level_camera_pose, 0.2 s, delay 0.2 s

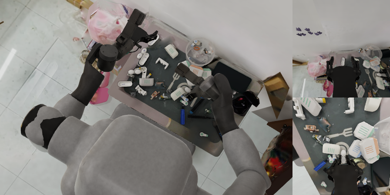R 196 1255 211, -14 98 12, 67 1 75, 19. L 7 1099 442, 52 56 64, 79 -4 -61, 72. Camera 1268, 0 99 15, 100 0 0
R549814303486598512567501575019 L502775361552556564579496439072

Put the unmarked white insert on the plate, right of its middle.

R549814303486598512566500575034 L499775355556559559574498432039
